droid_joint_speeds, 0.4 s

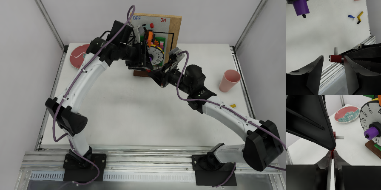R joints 35 76 53 21 -20 16, 314 -7 303, 58 82 -4, 77 -56 -31, 6. L joints -32 103 119 -62 19 -28, 331 17 321, 38 -63 -67, -33 -77 54, 41. Camera -169 18 962, 49 2 -87, 1 -100 -1

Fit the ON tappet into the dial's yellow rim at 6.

[0.01, -0.01, -0.01, 0.00, 0.01, -0.01, 1.00, 0.00, 0.03, 0.06, -0.05, 0.01, 0.01, 0.54]
